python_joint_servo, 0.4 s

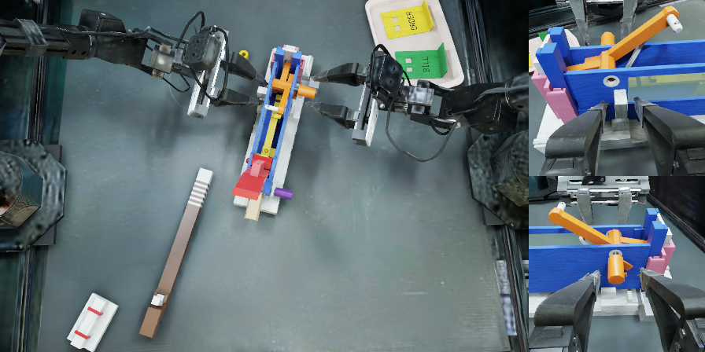R joints -20 -2 63 -3 -48 -3, 129 -86 125, 30 92 -25, 96 -29 7, 36. L joints 37 17 35 70 -53 -33, 144 8 100, -25 -91 -33, -96 28 -7, 24. Camera -199 8 874, 24 0 -97, -4 -100 -1
right.servo_j([-0.352, -0.034, 1.104, -0.046, -0.834, -0.044])
right.gripper.move(0.036)
left.servo_j([0.641, 0.304, 0.616, 1.217, -0.924, -0.567])
left.gripper.move(0.024)

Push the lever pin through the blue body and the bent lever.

right.servo_j([-0.352, -0.005, 1.075, -0.054, -0.835, -0.039])
left.servo_j([0.640, 0.305, 0.613, 1.212, -0.921, -0.568])
